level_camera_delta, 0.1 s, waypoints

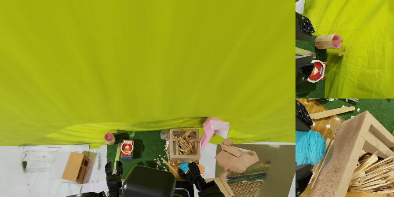R 274 1581 201, -26 79 55, 90 0 43, 62. L -192 1408 202, -13 47 87, 99 0 15, 30. Camera 1600, 1 91 41, 100 -1 0

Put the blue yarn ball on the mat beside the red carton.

R496479487501501500468 L500500500500500500501
